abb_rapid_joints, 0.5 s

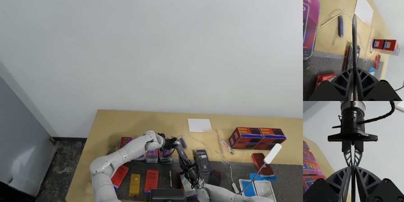R joints -55 -19 -5 -109 -8 -15 -59, 395 -146 230, 81 55 22, 23 -63 74, 7. L joints 26 -63 -17 -90 -159 13 46, 473 -116 231, 23 -71 -67, 23 -63 74, 7. Camera -74 69 1292, 68 0 -74, 3 -100 2
T_ROB_R: MoveAbsJ [-55.2,-19.4,-5.4,-109.3,-8.1,-15.3,-58.8], vmax, fine, tool0;
T_ROB_R: g_MoveTo 7.1;
T_ROB_L: MoveAbsJ [25.9,-62.7,-17.2,-90.4,-158.8,12.9,46.4], vmax, fine, tool0;
T_ROB_L: g_MoveTo 7.3;

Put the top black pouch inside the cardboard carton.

T_ROB_R: MoveAbsJ [-55.2,-19.4,-5.4,-109.2,-8.1,-15.7,-58.8], vmax, fine, tool0;
T_ROB_R: g_MoveTo 89.6;
T_ROB_L: MoveAbsJ [26.1,-62.6,-17.3,-90.4,-158.8,13.0,46.2], vmax, fine, tool0;
T_ROB_L: g_MoveTo 0.0;
